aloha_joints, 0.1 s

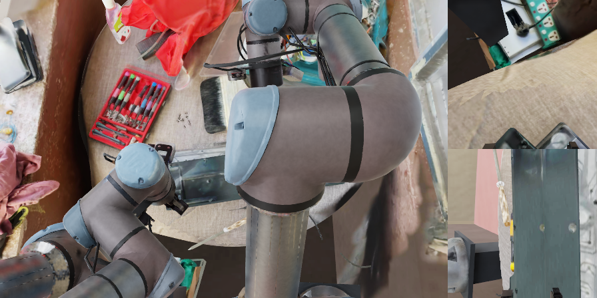R joints 93 -53 86 -67 -96 87, 412 -86 79, -82 -15 -54, 54 8 -84, 33. L joints 48 -111 156 -135 -89 -5, 258 161 33, 2 1 -100, 59 81 1, 60. Camera 81 -6 976, 31 4 -95, 4 -100 -2
[0.832, -1.937, 2.729, -2.359, -1.553, -0.094, 0.68, 1.618, -0.923, 1.504, -1.161, -1.676, 1.522, 0.37]

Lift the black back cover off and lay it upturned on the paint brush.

[0.838, -1.901, 2.738, -2.407, -1.559, -0.086, 0.68, 1.618, -0.923, 1.503, -1.161, -1.676, 1.522, 0.37]
